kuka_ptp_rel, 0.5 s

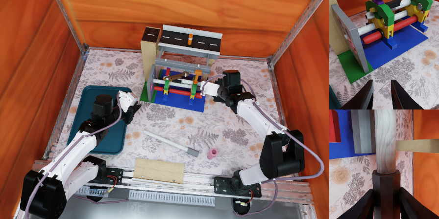R joints 18 89 61 -15 4 -74, 426 -196 152, 71 14 -69, 70 -8 71, 28. L joints -14 53 27 -1 25 13, 285 160 170, 67 -61 -42, -67 -74 0, 22. Camera -135 19 940, 47 2 -88, 8 -100 2

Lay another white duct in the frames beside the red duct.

R: PTP_REL {A1 2.15, A2 1.20, A3 1.36, A4 -0.57, A5 1.57, A6 1.56}
R: GRIP(0.0)
L: GRIP(21.9)
